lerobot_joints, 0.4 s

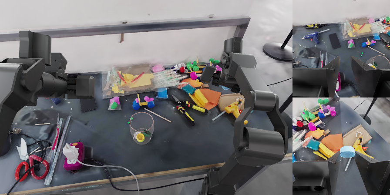R joints -18 89 75 -44 12 17, 362 -384 168, 43 -35 -83, -62 -78 1, 26. L joints -10 68 85 -65 -1 -1, 294 181 295, 65 -11 -76, -16 -99 1, 22. Camera -132 3 699, 66 -9 -74, -13 -99 0
{"right_j1.pos": -18.1, "right_j2.pos": 88.8, "right_j3.pos": 74.7, "right_j4.pos": -43.8, "right_j5.pos": 11.6, "right_j6.pos": 17.0, "right_grip.pos": 31, "left_j1.pos": -10.1, "left_j2.pos": 68.2, "left_j3.pos": 84.5, "left_j4.pos": -65.2, "left_j5.pos": -0.7, "left_j6.pos": -0.9, "left_grip.pos": 25}

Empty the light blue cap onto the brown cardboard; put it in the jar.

{"right_j1.pos": -18.5, "right_j2.pos": 89.2, "right_j3.pos": 74.9, "right_j4.pos": -43.6, "right_j5.pos": 11.3, "right_j6.pos": 16.3, "right_grip.pos": 23, "left_j1.pos": -10.1, "left_j2.pos": 68.2, "left_j3.pos": 84.5, "left_j4.pos": -65.2, "left_j5.pos": -0.7, "left_j6.pos": -0.9, "left_grip.pos": 25}
